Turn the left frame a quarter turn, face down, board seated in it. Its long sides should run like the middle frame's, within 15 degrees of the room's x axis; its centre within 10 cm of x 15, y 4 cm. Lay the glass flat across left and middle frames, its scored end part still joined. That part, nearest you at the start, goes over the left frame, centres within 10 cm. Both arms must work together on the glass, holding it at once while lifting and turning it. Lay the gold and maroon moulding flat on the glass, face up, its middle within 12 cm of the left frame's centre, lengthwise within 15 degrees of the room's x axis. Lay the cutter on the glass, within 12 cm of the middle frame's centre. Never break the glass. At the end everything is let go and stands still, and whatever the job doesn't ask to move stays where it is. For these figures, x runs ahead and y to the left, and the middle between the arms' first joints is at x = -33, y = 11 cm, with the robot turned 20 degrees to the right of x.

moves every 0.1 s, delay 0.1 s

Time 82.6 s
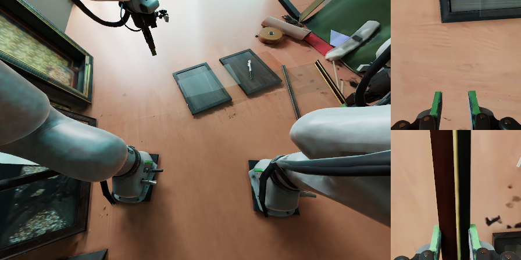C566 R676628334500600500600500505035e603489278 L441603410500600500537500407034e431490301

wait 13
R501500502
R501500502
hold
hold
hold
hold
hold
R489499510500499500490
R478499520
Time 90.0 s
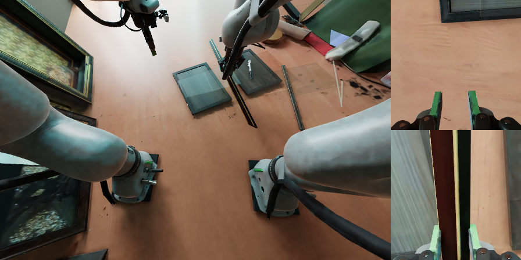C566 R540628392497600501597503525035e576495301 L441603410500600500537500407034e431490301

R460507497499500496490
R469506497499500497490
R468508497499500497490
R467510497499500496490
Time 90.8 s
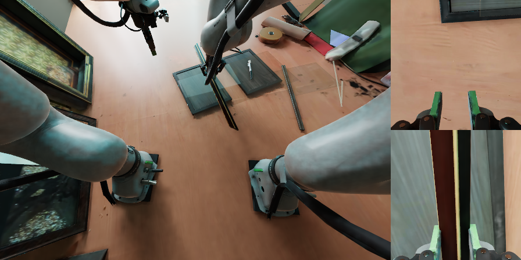C566 R517632390497600500596503527035e570499307 L441603410500600500537500407034e431490301

R474516498500500496490
R482513499500501496490
R491516500500501496490
R498518502500501496490
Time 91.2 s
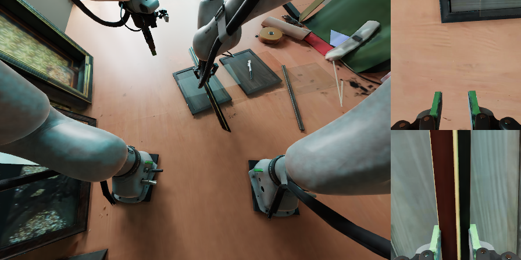C566 R509636389497600499596503528035e567502311 L441603410500600500537500407034e431490301

R502519502501501496490
R502518502501501497490
R500513502502501497490
R500511503502501497490
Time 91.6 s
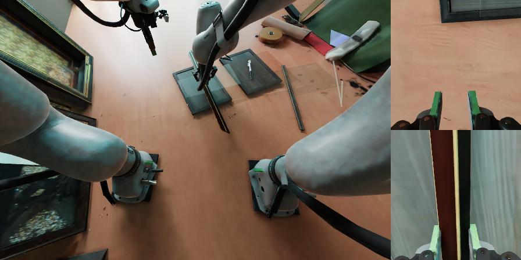C566 R509640389498600498596503528035e566505314 L441603410500600500537500407034e431490301

R500510503503501497490
R500510503503501497490
R500511502502501497490
R500511502502501498490
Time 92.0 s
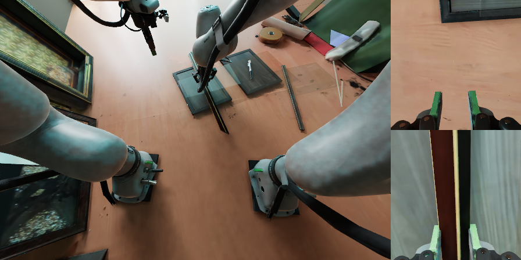C566 R508643389498600498596502528035e566506315 L441603410500600500537500407034e431490301

R501509502502501498490
R501506502503501498490
R501504502503501497490
R501503502503501497490
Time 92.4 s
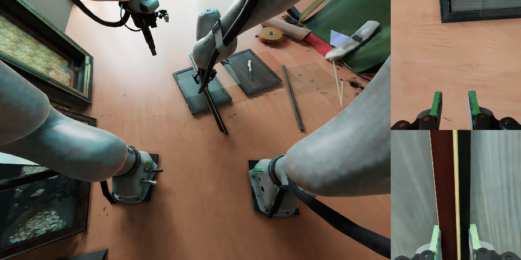C566 R508645389498600498596503528035e566507316 L441603410500600500537500407034e431490301

R501502501502501497490
R501502501502501497490
hold
hold
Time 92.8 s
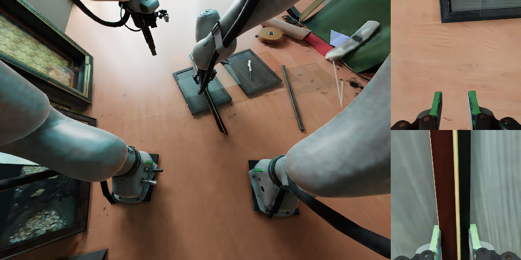C566 R509645389499600499596501527035e565507316 L441603410500600500537500407034e431490301

hold
hold
hold
hold
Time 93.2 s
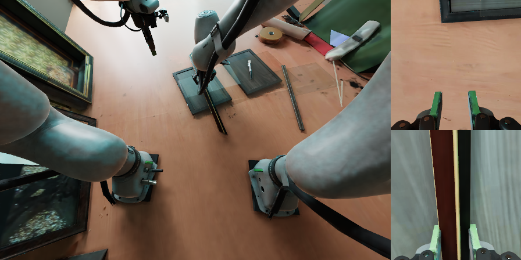C566 R508645389500600500596500527035e564507316 L441603410500600500537500407034e431490301

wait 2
R500499500500499500527
R500499500500499500527
R500499499500499500527
R500500499500500500520
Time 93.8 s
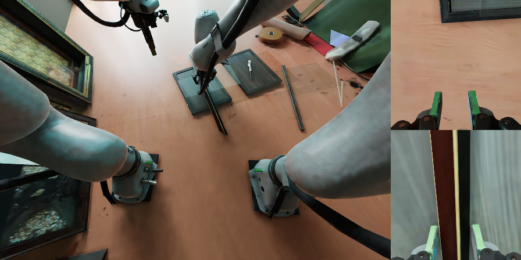C566 R509645390501600500596499527047e564507316 L441603410500600500537500407034e431490301

R500500498500500500510
hold
hold
hold
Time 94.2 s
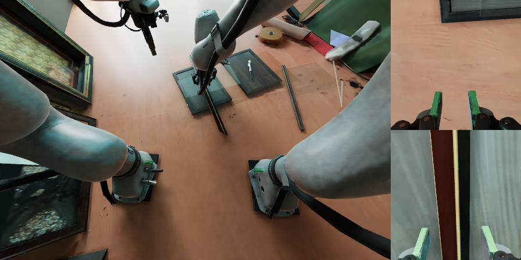C566 R508645390501600500596500527062e564507316 L441603410500600500537500407034e431490301

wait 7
R501486500
R501472500
R503457499
R506447495
R514441488
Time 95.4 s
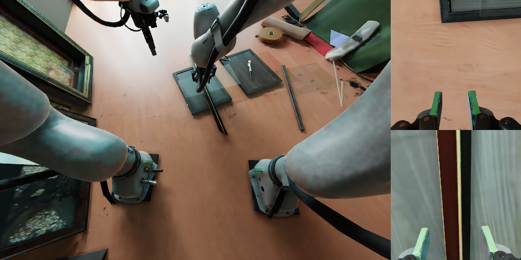C566 R507639391500600502596499527062e565504312 L441603410500600500537500407034e431490301

R521440483497499500500
R530439476497499500500
R536439471497498500500
R540438467497498500500
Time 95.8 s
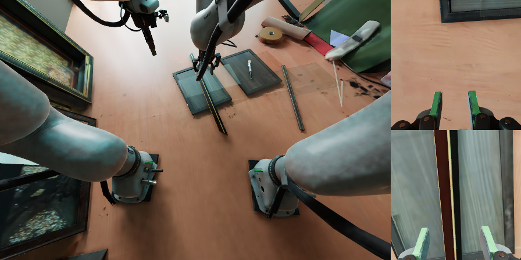C566 R512622389500600502597499526062e567496301 L441603410500600500537500407034e431490301

R542437465497498500500
R531455472
R519473480
R508489486
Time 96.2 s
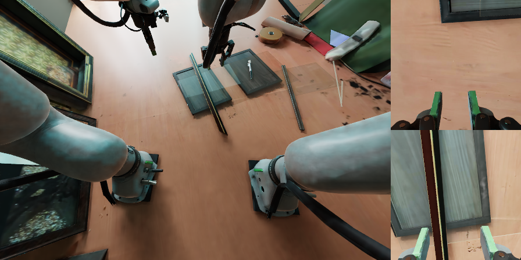C566 R522605382501600502597499526062e570488286 L441603410500600500537500407034e431490301

R502498490497498501500
R501501493497499501500
R500499495497499502500
R500498497
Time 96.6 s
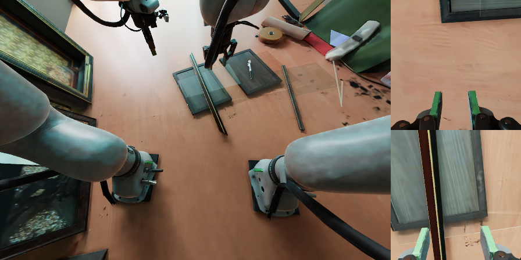C566 R523604380501600502596498527062e570487282 L441603410500600500537500407034e431490301

R500497499
R500497500
R499497500
R499498501
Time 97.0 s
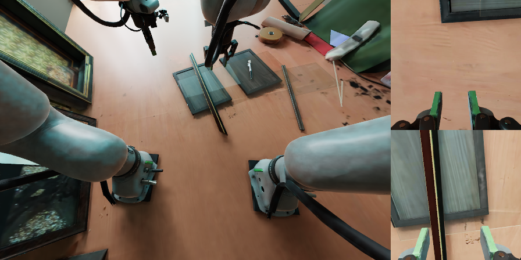C566 R523604379500600500596500527062e570487282 L441603410500600500537500407034e431490301

R499499501
hold
hold
hold
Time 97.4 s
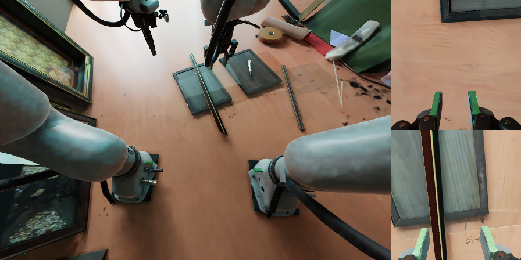C566 R523604379500600500596500527062e570487281 L441603410500600500537500407034e431490301

hold
hold
hold
hold
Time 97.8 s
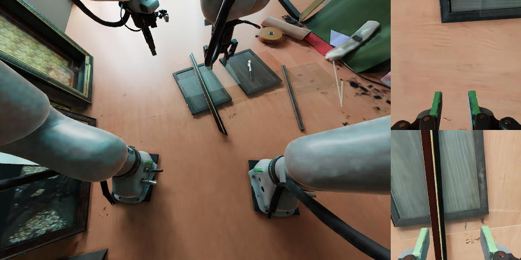C566 R523604379500600500596500527062e570487281 L441603410500600500537500407034e431490301

hold
hold
hold
hold
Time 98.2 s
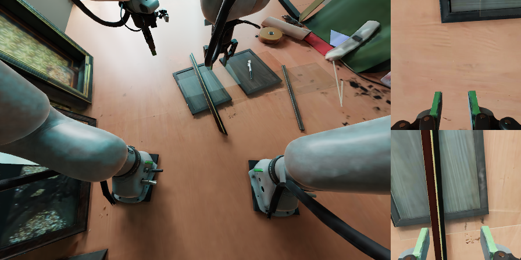C566 R523604379500600500596500527062e570487281 L441603410500600500537500407034e431490301

hold
hold
hold
hold
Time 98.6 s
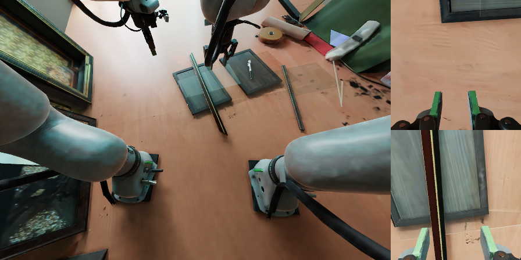C566 R523604379500600500596500527062e570487281 L441603410500600500537500407034e431490301

done
